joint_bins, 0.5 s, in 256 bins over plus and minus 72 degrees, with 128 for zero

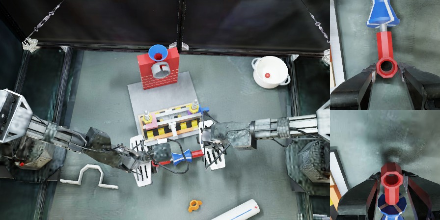R joints -5 13 25 1 51 162, 23 -101 28, 0 -1 -100, -97 -24 1, 26. L joints -8 9 36 30 20 -49, -22 67 29, 10 -45 -89, -97 -24 1, 27. Camera -180 24 943, 36 2 -93, 5 -100 0

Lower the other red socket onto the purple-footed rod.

128 129 127 128 128 129 0 128 129 126 127 128 129 0
